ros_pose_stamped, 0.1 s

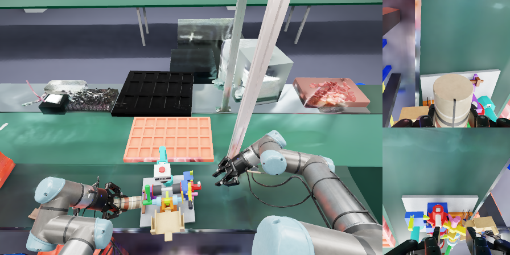R 388 -78 163, -20 68 -70, -97 -22 6, 41. L 266 305 148, 24 -47 -85, 97 18 18, 48. Camera -59 10 974, 68 4 -73, 5 -100 0
right_pose: {position: {x: 0.3881, y: -0.0778, z: 0.1626}, orientation: {x: -0.713, y: 0.587, z: 0.318, w: 0.217}}
right_gripper: {position: 0.0407}
left_pose: {position: {x: 0.2661, y: 0.3050, z: 0.1477}, orientation: {x: 0.633, y: 0.724, z: -0.101, w: 0.255}}
left_gripper: {position: 0.0484}

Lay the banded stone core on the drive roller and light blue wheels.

right_pose: {position: {x: 0.3882, y: -0.0779, z: 0.1627}, orientation: {x: -0.713, y: 0.586, z: 0.318, w: 0.217}}
right_gripper: {position: 0.0403}
left_pose: {position: {x: 0.2683, y: 0.2811, z: 0.1496}, orientation: {x: 0.642, y: 0.714, z: -0.104, w: 0.260}}
left_gripper: {position: 0.0079}
